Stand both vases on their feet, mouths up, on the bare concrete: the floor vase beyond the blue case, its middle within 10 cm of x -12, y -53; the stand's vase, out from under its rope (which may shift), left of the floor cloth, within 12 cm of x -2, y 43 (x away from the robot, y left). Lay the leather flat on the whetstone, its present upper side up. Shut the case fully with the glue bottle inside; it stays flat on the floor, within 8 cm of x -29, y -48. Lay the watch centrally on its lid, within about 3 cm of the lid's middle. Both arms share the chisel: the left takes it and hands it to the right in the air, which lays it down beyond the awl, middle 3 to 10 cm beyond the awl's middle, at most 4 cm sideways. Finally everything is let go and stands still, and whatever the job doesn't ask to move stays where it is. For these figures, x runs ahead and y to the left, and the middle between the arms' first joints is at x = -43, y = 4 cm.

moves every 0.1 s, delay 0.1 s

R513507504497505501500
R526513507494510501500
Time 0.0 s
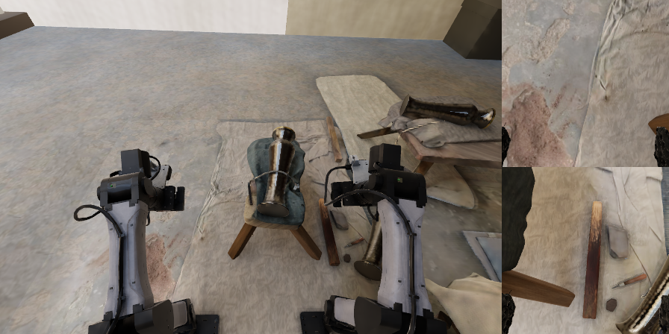C547 R572643355499586551600500501094 L434646353498588548600500504094

R533517510492513501500
R537519509492514501500
R538516507493515501500
R539513505494516501500
R540514504494516501500
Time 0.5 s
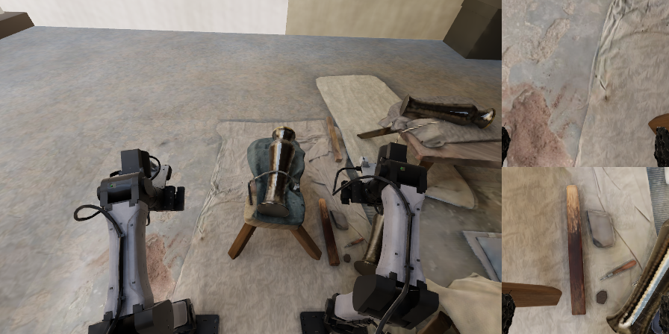C547 R584652358504592539599502486094 L434646353498588548600500504094

R540514503494516501500
R540515502494516501500
R540516500494516501500
R541518497493516501500
R541519495493517502500
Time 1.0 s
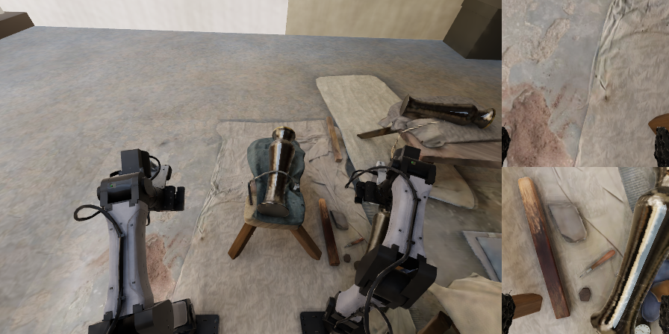C547 R599661358507596527595502468094 L434646353498588548600500504094

R529511497495512501500
R528513495495512501500
R528515493494512501500
R532520491493514502500
R528517492494512502500
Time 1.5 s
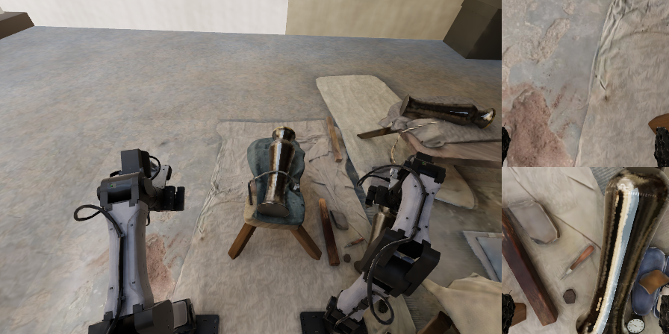C547 R610669356507598518589502454094 L434646353498588548600500504094

R522516493495509502500
R516513494495507501500
R514513494495507502500
R512514494495507502500
R511513494495506502500
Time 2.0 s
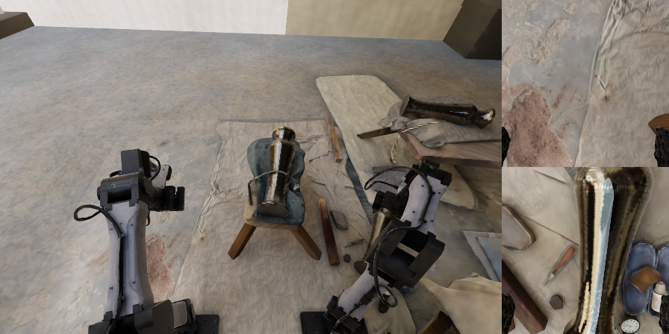C547 R618677354505599511584502446094 L434646353498588548600500504094

R509510494496505501500
R507509493495505502500
R507510493495505502500
R506511493495505502500
R506510493495505502500
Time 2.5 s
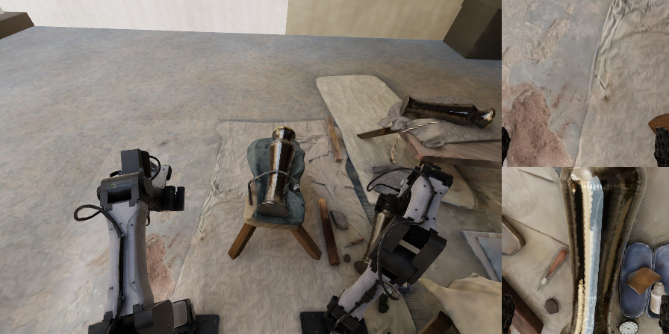C547 R620680354504600508583501444094 L434646353498588548600500504094

R505507493496504502500
R503505494496504502500
R502504495497503501500
R501502495497503501500
R501502495497503501500
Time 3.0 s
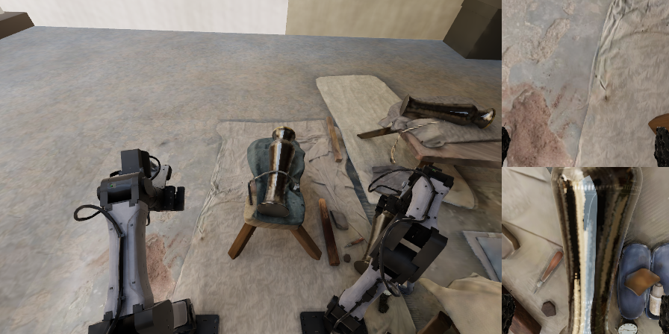C547 R622682354503600507582501442094 L434646353498588548600500504094

R501502495497503501500
R501502495497503501500
R501502495497503501500
R501502495497503501500
R501502495497502501500
R500501496
R499499497
R498498497
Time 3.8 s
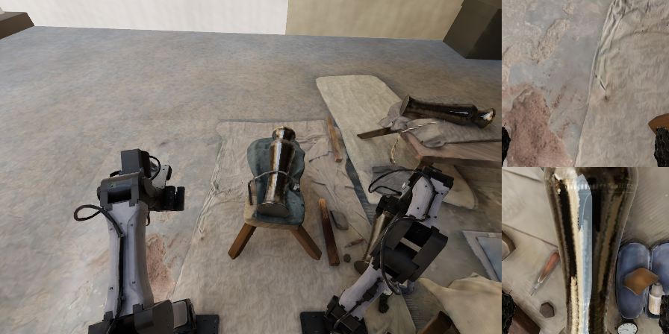C547 R622683353504600505581500441094 L434646353498588548600500504094

R498497497
R498511497
R498524496
R498537496
R500541496
R503525501
R505521503503500497500
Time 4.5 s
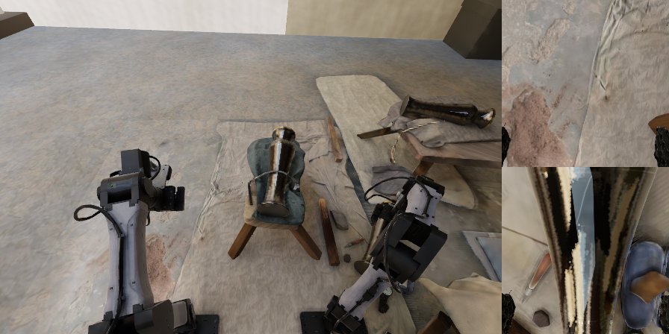C547 R621694351501600501580500440094 L434646353498588548600500504094

R504521504503500497500
R501519501
R501518500
R501516501
R500518500
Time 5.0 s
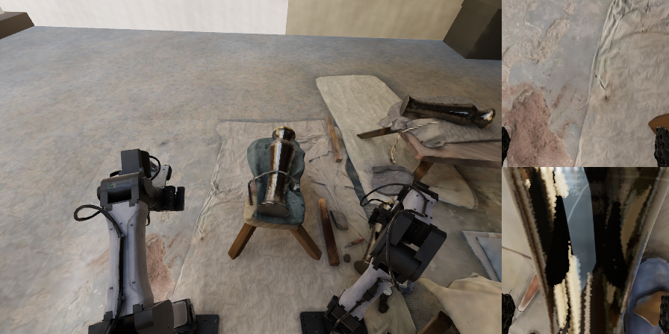C547 R622701352503600504580500440094 L434646353498588548600500504094

R499514499
R499513500
R499513499
R498515498
R497515498
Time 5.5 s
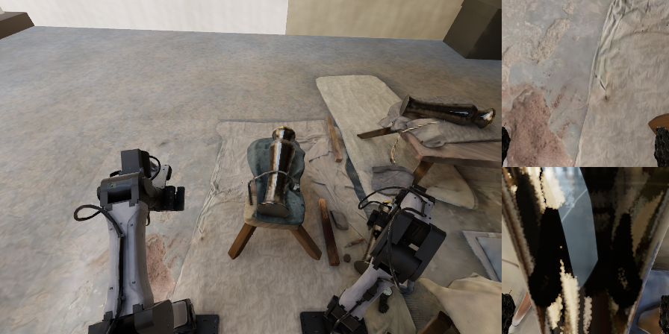C547 R623704352504600505580500440094 L434646353498588548600500504094

R498515498
R498513498
R497510498
R497507498
R497506497
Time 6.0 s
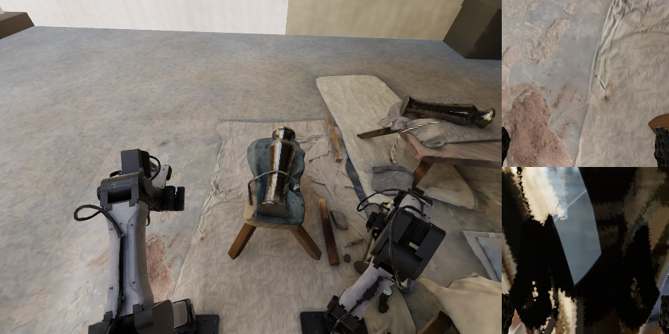C547 R623707352504600505580499440094 L434646353498588548600500504094

R496506497
R496506497
R496506497
R496506497
R496506497
R496506497
R496505497
R497503498
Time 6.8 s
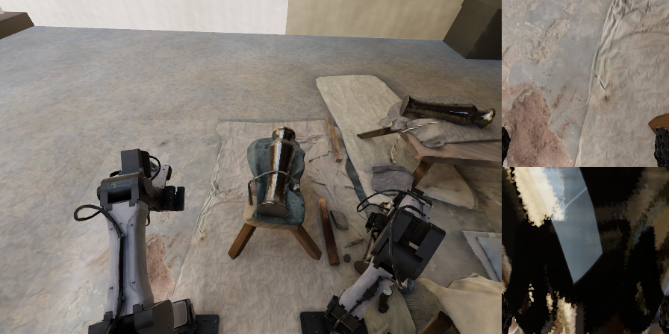C547 R623708352504600504580499440094 L434646353498588548600500504094

hold
hold
hold
R499500500500500501460
R499500500500500501460
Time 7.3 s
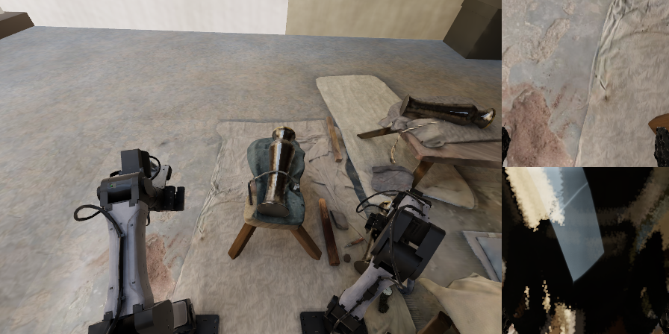C547 R622709351503600504580500440085 L434646353498588548600500504094

R499500500500500501460
R500500500500500500460
R500500500500500500460
R500500500500500500460
hold
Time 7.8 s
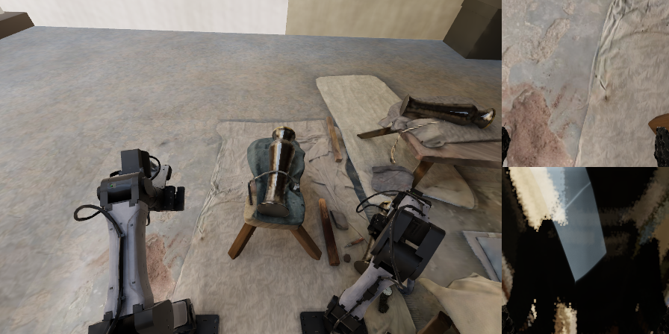C547 R622709351503600504580500440073 L434646353498588548600500504094

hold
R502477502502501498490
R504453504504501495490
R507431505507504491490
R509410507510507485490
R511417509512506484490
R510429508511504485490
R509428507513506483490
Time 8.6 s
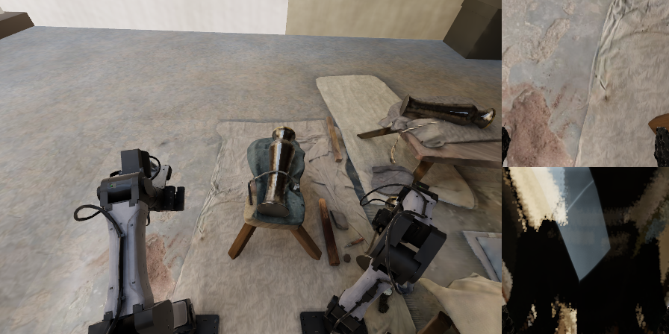C547 R622698350506600503576498436065 L434646353498588548600500504094

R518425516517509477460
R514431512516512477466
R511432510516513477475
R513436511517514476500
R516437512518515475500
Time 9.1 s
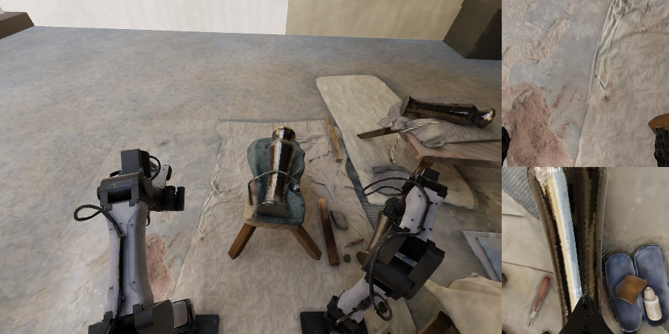C547 R626679352526595514567492426000 L434646353498588548600500504094

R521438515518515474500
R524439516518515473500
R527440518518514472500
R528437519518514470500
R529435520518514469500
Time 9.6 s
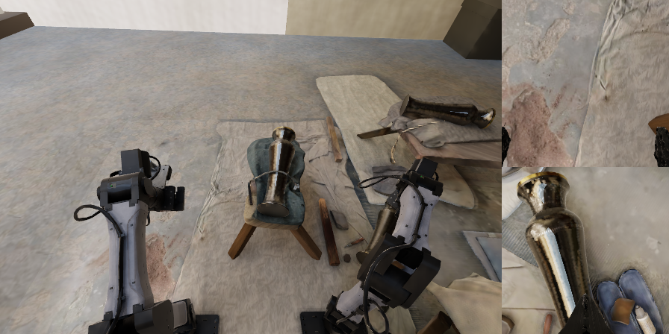C547 R631667356550584519552488416000 L434646353498588548600500504094

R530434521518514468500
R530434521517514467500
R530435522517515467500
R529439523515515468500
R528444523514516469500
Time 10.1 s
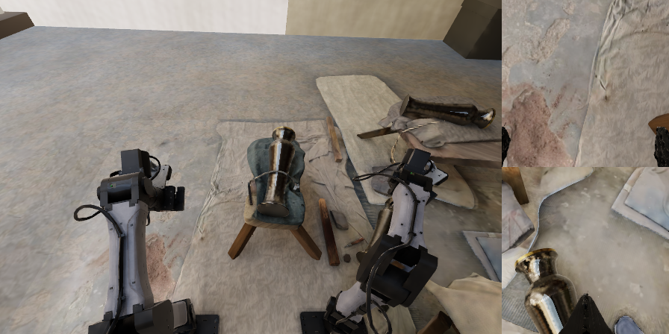C547 R640655363575563519536485408000 L434646353498588548600500504094

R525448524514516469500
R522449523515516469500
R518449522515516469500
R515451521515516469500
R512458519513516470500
